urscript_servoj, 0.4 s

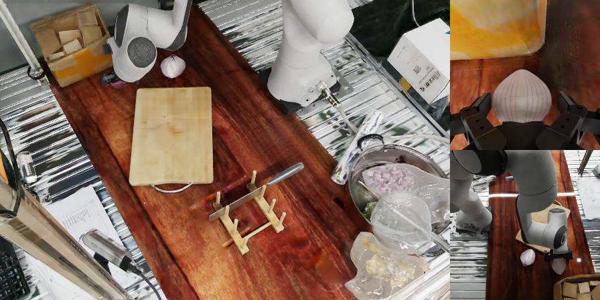R joints -8 29 -20 -131 -92 162 108, 458 -283 40, 12 -57 -81, -99 -6 -11, 85. Camera 578 556 1000, -25 -41 -88, -87 49 2
servoj([-0.1419, 0.5118, -0.3548, -2.2853, -1.6027, 2.8251, 1.8839])
rq_move(0)

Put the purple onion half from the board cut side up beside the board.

servoj([-0.1445, 0.5447, -0.3605, -2.2573, -1.6471, 2.8341, 1.9285])
rq_move(120)
